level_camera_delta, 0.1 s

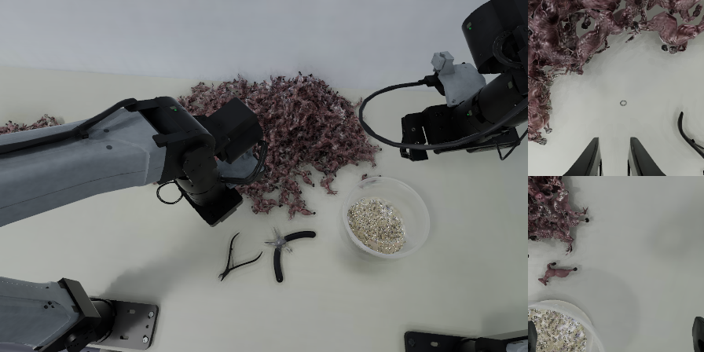R 258 416 231, 0 98 18, 99 -2 12, 97. L -110 498 160, -1 100 0, 66 1 -75, 19. Camera 548, -4 91 40, 100 5 0

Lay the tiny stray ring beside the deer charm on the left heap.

R501496494501498502501 L504499497500499499499
